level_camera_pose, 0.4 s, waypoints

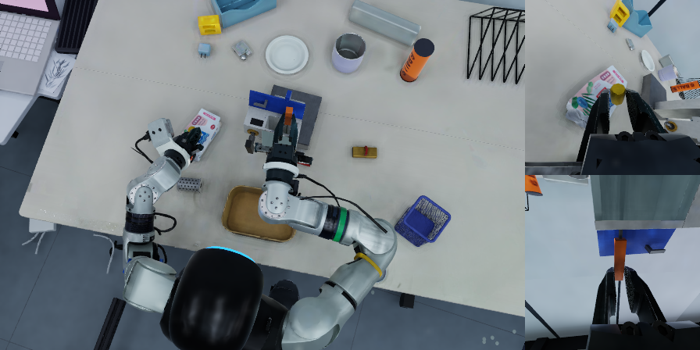R 45 857 366, 15 3 99, -99 0 15, 13. L -164 1055 417, 27 54 80, 81 -58 12, 20. Camera 1130, 0 96 28, 100 0 0
R511714341515503599401500515013 L459764354527554580581442512020

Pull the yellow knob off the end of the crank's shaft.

R510719341511501599401499511000 L444764344507543590598479502004
